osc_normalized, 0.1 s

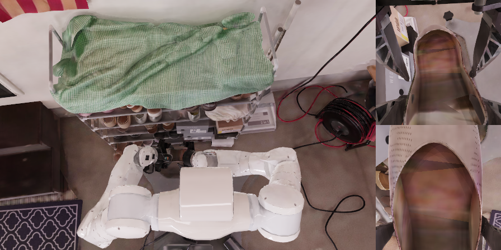R 293 81 -79, 33 49 -81, -94 9 -33, 86. L 284 124 -47, 19 -50 -85, -94 15 -30, 63. Camera -39 48 1362, 32 0 -95, 0 -100 1

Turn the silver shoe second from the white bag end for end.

[0.007, 0.012, -0.012, 0.000, 0.000, 0.000, -0.99, 0.000, 0.000, 0.000, 0.000, 0.000, 0.000, 0.47]
